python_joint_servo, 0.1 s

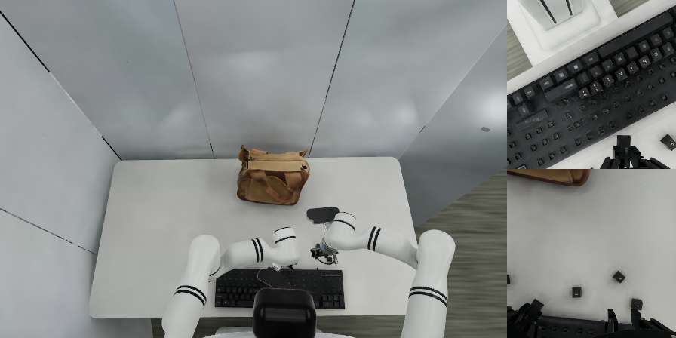R joints 62 83 -150 -85 -103 -70 -124, 310 -161 73, 0 0 -100, 14 -99 0, 25. L joints -77 -119 137 59 119 78 -45, 289 -25 48, 4 -2 -100, 48 88 0, 15. Camera 67 53 1246, 43 2 -90, 2 -100 -1
right.servo_j([1.084, 1.449, -2.615, -1.475, -1.798, -1.217, -2.172])
right.gripper.move(0.025)
left.servo_j([-1.344, -2.080, 2.389, 1.025, 2.082, 1.357, -0.782])
left.gripper.move(0.015)

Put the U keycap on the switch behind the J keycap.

right.gripper.move(0.026)
left.servo_j([-1.383, -2.071, 2.467, 1.132, 2.024, 1.349, -0.567])
left.gripper.move(0.000)
